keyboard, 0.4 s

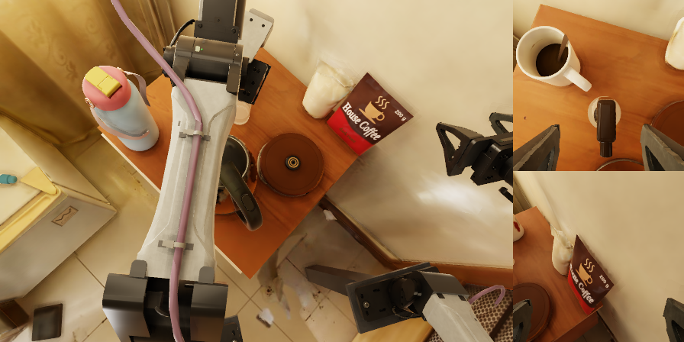R 372 405 182, -19 54 82, 98 1 22, 90. L 23 504 309, 22 84 50, 90 1 -43, 55. Camera 710, 10 97 24, 99 -11 0

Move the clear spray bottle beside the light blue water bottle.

L> d1 f19 w5 k1 x1
